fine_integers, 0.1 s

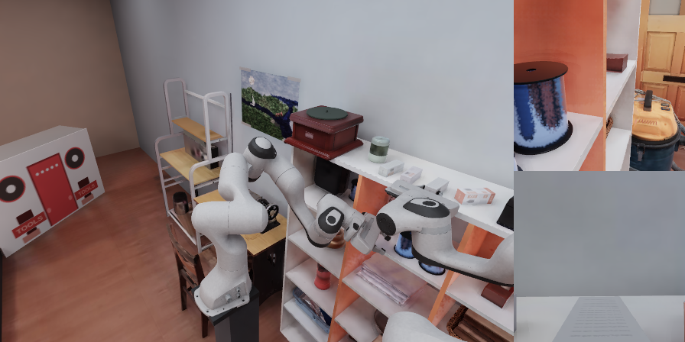R 566 -73 327, 100 0 2, 0 -100 -1, 35. L 483 -5 89, 29 -88 -37, -95 -31 0, 77. Camera -411 -365 842, 54 70 -47, 79 -61 0
56632,-7267,32702,-22007,91,-22375,3538,48322,-487,8897,17557,-12727,11827,7660

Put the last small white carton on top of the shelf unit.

56906,-7314,32875,-22098,47,-22373,3289,48336,-482,8895,17558,-12728,11826,7796
